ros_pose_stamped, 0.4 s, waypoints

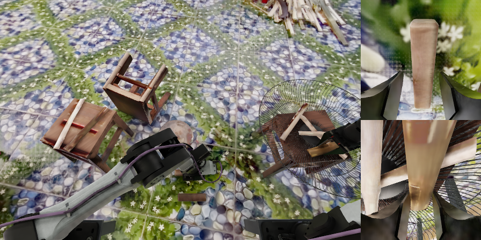R 266 -553 272, -9 -3 -100, -95 -30 9, 32. L 230 -48 21, 0 -30 -95, -100 0 0, 55. Camera 67 1 875, 47 0 -88, 0 -100 0
right_pose: {position: {x: 0.2661, y: -0.5529, z: 0.2719}, orientation: {x: 0.806, y: -0.590, z: -0.026, w: 0.037}}
right_gripper: {position: 0.0321}
left_pose: {position: {x: 0.2304, y: -0.0480, z: 0.0211}, orientation: {x: 0.701, y: -0.697, z: 0.105, w: 0.107}}
left_gripper: {position: 0.0549}

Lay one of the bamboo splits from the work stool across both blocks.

right_pose: {position: {x: 0.2649, y: -0.5378, z: 0.3356}, orientation: {x: 0.818, y: -0.574, z: -0.031, w: 0.032}}
right_gripper: {position: 0.0000}
left_pose: {position: {x: 0.2371, y: -0.0325, z: 0.0856}, orientation: {x: 0.720, y: -0.680, z: 0.090, w: 0.103}}
left_gripper: {position: 0.0567}
